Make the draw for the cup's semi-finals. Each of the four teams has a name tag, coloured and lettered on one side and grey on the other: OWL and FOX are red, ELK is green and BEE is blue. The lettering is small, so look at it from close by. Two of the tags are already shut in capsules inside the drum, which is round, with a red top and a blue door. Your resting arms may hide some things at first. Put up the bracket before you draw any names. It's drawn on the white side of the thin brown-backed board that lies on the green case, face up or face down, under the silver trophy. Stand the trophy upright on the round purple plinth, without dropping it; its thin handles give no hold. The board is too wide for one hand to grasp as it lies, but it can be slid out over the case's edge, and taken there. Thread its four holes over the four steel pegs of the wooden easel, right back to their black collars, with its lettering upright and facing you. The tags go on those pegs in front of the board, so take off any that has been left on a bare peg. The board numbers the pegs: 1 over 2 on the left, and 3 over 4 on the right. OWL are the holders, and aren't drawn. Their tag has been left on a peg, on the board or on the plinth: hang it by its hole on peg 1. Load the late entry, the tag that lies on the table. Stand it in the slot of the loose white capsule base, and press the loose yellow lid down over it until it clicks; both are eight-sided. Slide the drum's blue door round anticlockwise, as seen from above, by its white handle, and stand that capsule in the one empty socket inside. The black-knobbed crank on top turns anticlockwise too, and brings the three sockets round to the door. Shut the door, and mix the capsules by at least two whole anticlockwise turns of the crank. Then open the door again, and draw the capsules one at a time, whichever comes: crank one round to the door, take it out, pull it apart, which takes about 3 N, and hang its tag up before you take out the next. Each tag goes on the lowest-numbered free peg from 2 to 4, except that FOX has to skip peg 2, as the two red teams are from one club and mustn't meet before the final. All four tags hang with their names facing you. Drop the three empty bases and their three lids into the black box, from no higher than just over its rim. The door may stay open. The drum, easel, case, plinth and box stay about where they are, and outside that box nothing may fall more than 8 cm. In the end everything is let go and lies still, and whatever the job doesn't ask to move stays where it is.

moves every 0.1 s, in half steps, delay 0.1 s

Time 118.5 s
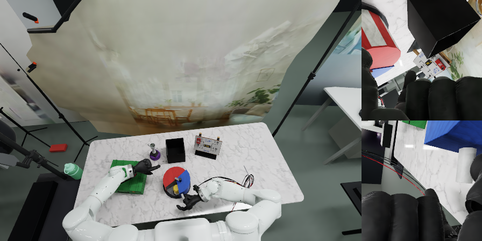C551 R491799328435566537556510582062e605731306 L448777375547587513569454555061e381717284

R431494483486516503500
R435492485489512505500
R436492495489512505500
R435496507487514505500
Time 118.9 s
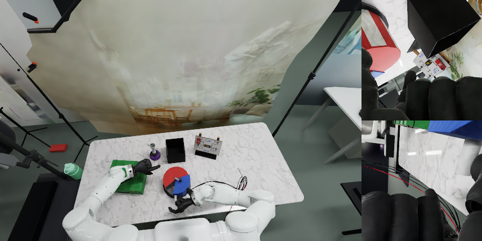C551 R478798325438569537565518574062e598737307 L448777375547587513569454555061e381717284

R437496510489514505500
R452498513492512503500
R462498514494510501500
R470498517494508501500
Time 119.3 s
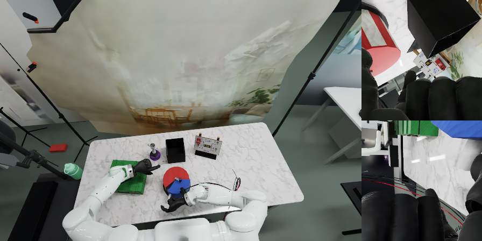C551 R468797327439570538569524568062e592741308 L448777375547587513569454555061e381717284

R474498513496506502500
R483498510
R487498509498504502500
R489498509496504502500
